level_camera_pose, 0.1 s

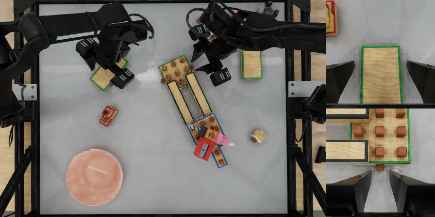R 103 685 150, -46 86 -22, -43 0 90, 27. L -204 684 112, -37 82 -44, -76 0 65, 79. Camera 716, -1 100 1, 100 1 0
R526671287454586478457500590027 L449671278463582456424500565079

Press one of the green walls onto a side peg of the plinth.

R525672287454586478458500591028 L448672277462582456424500565079
